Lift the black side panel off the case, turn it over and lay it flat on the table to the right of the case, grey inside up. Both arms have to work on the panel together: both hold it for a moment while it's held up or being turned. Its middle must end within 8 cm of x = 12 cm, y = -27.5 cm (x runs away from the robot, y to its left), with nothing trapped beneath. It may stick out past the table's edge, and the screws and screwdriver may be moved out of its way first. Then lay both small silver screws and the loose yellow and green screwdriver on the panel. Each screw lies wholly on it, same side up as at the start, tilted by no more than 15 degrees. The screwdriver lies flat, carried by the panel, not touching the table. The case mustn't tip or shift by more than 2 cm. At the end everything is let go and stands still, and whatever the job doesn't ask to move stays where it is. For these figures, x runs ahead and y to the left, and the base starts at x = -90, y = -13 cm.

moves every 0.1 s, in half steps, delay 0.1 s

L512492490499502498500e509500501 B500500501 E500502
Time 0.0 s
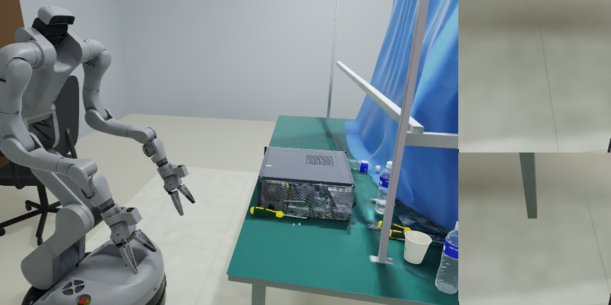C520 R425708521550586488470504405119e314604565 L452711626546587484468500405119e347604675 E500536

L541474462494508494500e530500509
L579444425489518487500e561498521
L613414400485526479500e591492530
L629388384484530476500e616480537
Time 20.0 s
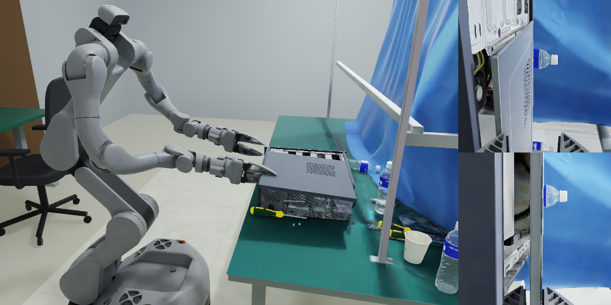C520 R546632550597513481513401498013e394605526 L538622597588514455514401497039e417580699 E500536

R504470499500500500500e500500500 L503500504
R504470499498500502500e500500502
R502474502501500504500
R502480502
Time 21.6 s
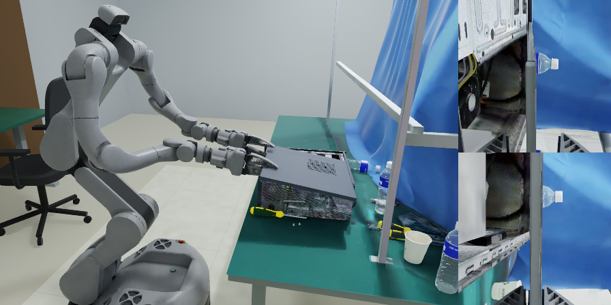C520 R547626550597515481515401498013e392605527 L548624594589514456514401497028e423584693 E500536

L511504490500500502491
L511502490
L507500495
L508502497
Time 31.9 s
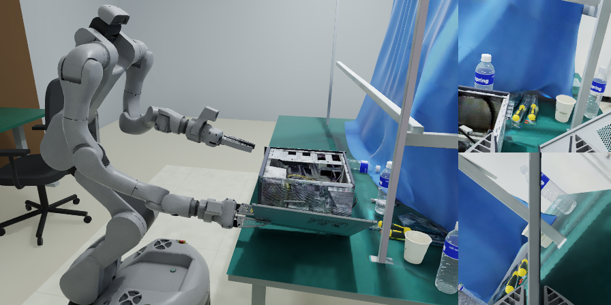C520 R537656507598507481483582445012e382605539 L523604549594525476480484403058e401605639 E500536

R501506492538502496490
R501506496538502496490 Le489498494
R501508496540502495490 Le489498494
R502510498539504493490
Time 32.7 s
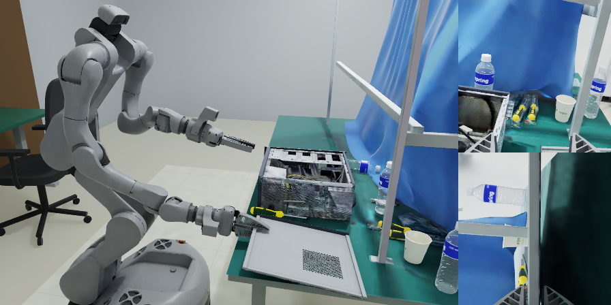C520 R535663504597513479486599495012e383605542 L523604549594525476480485403058e399605639 E500536

R501502506510500510514
R497506507506498525512
R483506507504498522511
R477502506502500514500
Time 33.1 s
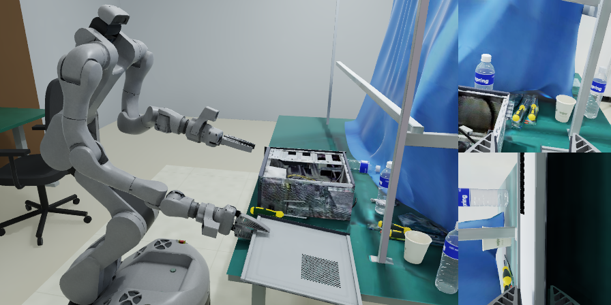C520 R535666505595524480476597505023e381605543 L523604549594525476480485403058e399605639 E500536

R473508507502500512500
R475508506502500510500
R485504505
R485500505501498504500
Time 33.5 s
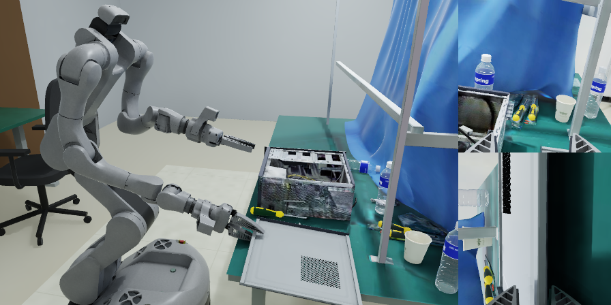C520 R530669506592533480468594507024e375604544 L523604549594525476480485403058e399605639 E500536

R479500506501498504500
R475504506501500506500e480494514
R473506509501500506500e480494516
R486500511
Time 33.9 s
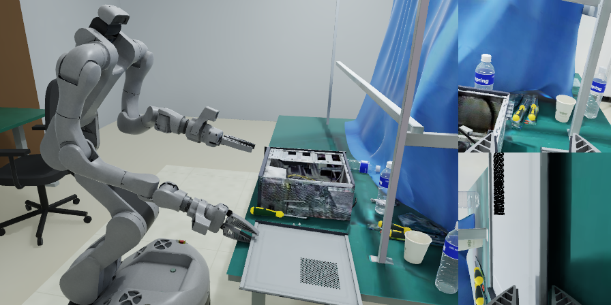C520 R524670506591538480463593508024e371603545 L523604549594525476480485403058e399605639 E500536

R485498509499496504500
R481494507497496505500
R479494508497498505500
R485500509
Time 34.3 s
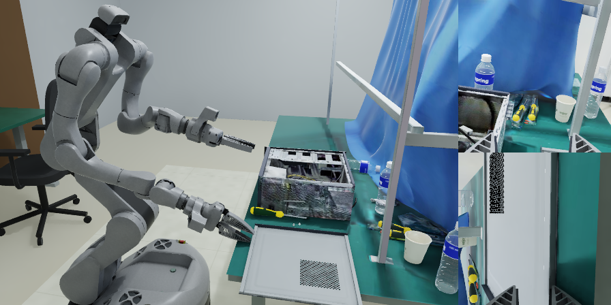C520 R521670507589540480460592506025e368603545 L523604549594525476480485403058e399605639 E500536

R493492505499498504500
R497484507497496505500
R501478506497496505500
R499482508497496505500
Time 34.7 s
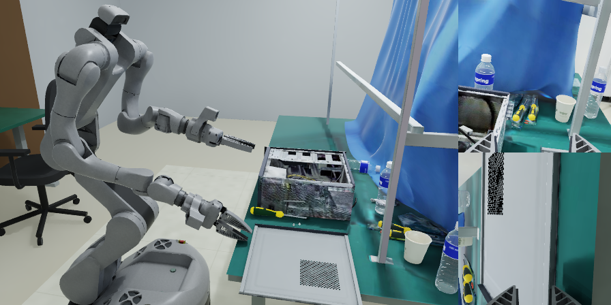C520 R519668506588543480457590505025e366602545 L523604549594525476480485403058e399605639 E500536

R500482510496496503500
R500486510496496503500
R499488508496496503500
R501488506
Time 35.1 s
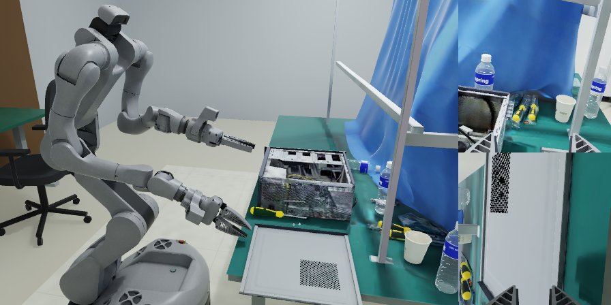C520 R519665507587545481455589502025e364602545 L523604549594525476480485403058e399605639 E500536

R501488508498496502500
R501490508
R502490510496496503500
R500492510
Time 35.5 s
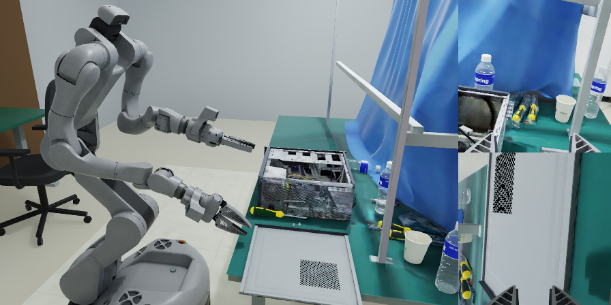C520 R518663507587546481453588501025e364602544 L523604549594525476480485403058e399605639 E500536

R502492510
R501494508498496502500
R501494508
R501492508
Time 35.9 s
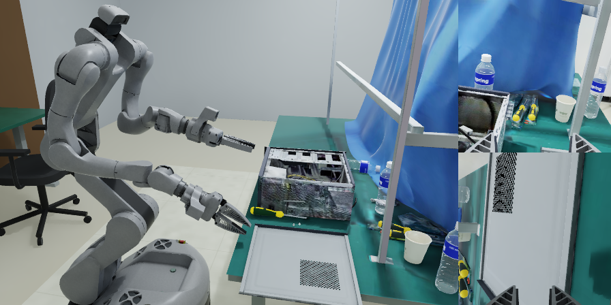C520 R518662507586547481452588500025e363602544 L523604549594525476480485403058e399605639 E500536

R501494508
R501494508498496502500
R501494508
R501492508
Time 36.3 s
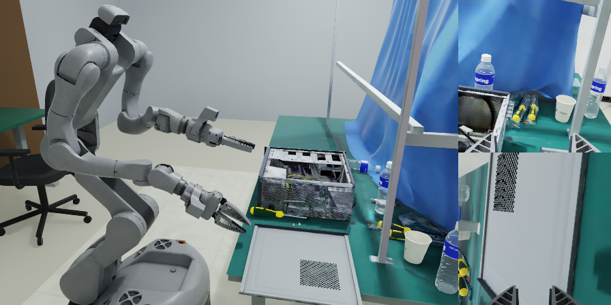C520 R518662507586548481451587499025e363602543 L523604549594525476480485403058e399605639 E500536

R501492506498498500500
R501494506496498503500
R501494508
R503494508
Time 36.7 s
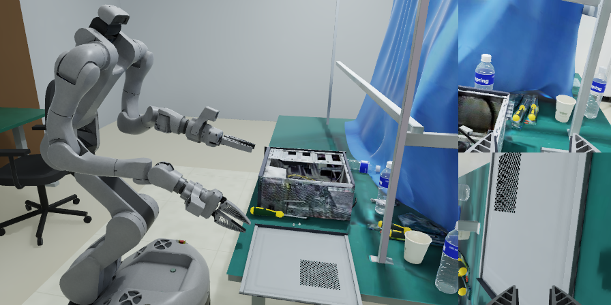C520 R518660507585549481450586498025e363602543 L523604549594525476480485403058e399605639 E500536

R503496506
R503498506
R503498506
R503498506
R503498504
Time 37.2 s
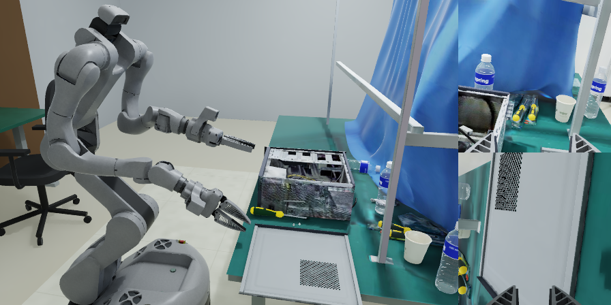C520 R518660508585549481450587498025e363602543 L523604549594525476480485403058e399605639 E500536

hold
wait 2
R514490520498490498500e504502487
R544466570487468498500e513508457
R567442629474440500500e531514418
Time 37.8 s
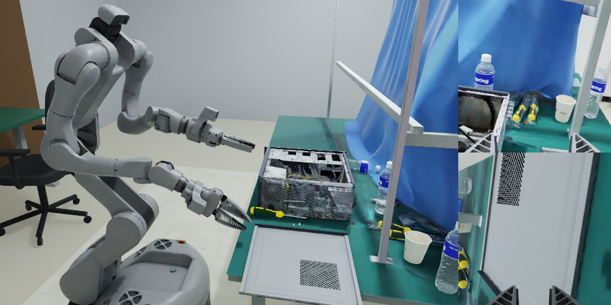C520 R521658514587548488451586490025e364602538 L523604549594525476480485403058e399605639 E500536

R560440660460420503500e545512385
R526464654446414507500e556502367
R485498616435416511500e560488362
R461524557433428513500e555476373
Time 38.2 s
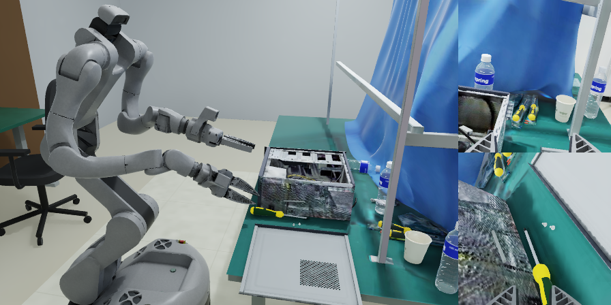C520 R525653546581555521467571438025e372602518 L523604549594525476480485403058e399605639 E500536

R455534508442446514500e547472397
R469524485461466509500e531478434
R491506485484486503500e513488471
R501500494
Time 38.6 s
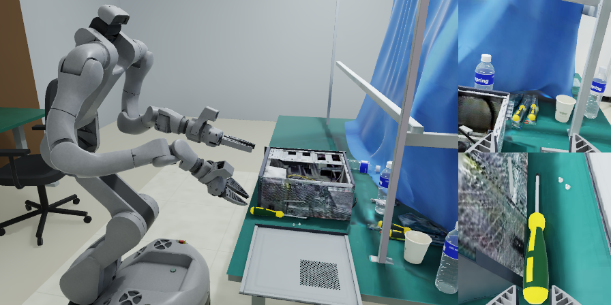C520 R519658547570567524483549414025e379599503 L523604549594525476480485403058e399605639 E500536

hold
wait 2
L495496507e495500505
L481484521e483500517
L463468543e467500532
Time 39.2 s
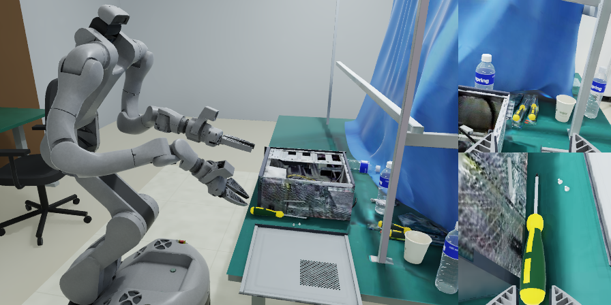C520 R519657547570567524483548414025e379599502 L522603550594525476480484403058e397605641 E500536

L447456560e455496546
L437450572e446494554
L436448576e445490556
L439452571e450486551
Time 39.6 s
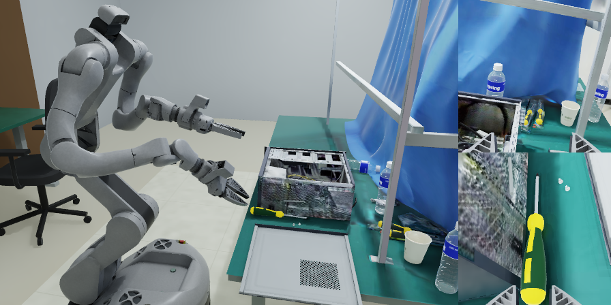C520 R519657547570567524483549414025e379599502 L511592563594524476480484403058e389604648 E500536

L451460559e459486544
L468476538e474490527
L485492517e488496512
L495500505
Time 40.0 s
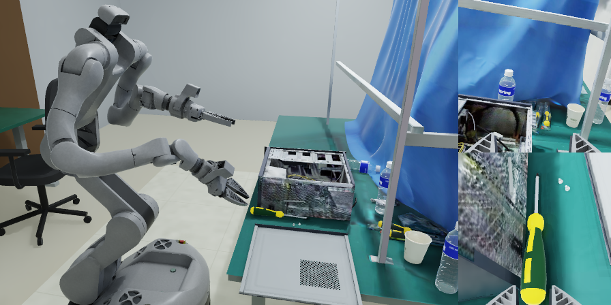C520 R519657547570567524483549414025e379599502 L505587571594525476480484403058e383602654 E500536

hold
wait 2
R510502500498500500500
R522506500
R530506499496502501500
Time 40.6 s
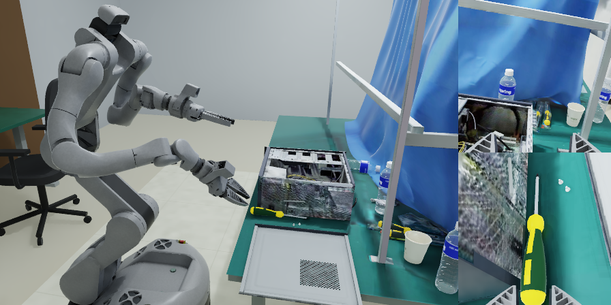C520 R520658547570567524483548414025e381599503 L505587572594525476480485403058e383602655 E500536

R532504497
R532504499496502499500
R532506497
R532504497496502501500
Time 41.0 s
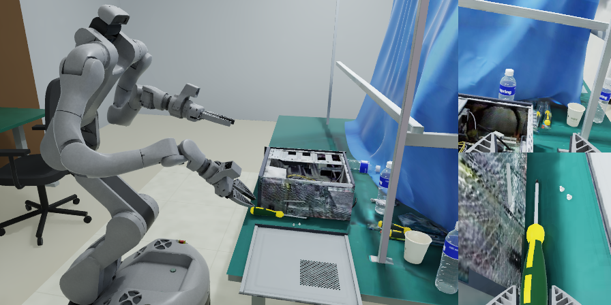C520 R526659547570568522482547413025e386600505 L505587572594525476480485403058e383602655 E500536

R532504497
R532504499496502501500
R532504499
R532504499496502501500
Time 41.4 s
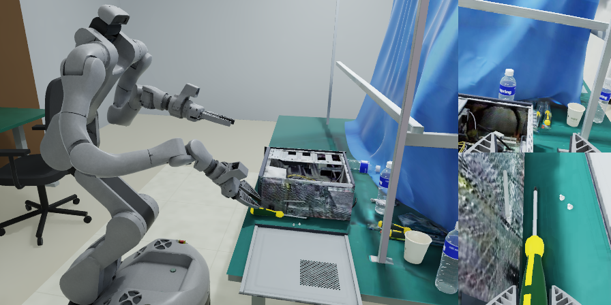C520 R532660547570569520481545413025e393601507 L505587572594525476480485403058e383602655 E500536

R530504497
R530506499
R530508499498502498500
R531508501
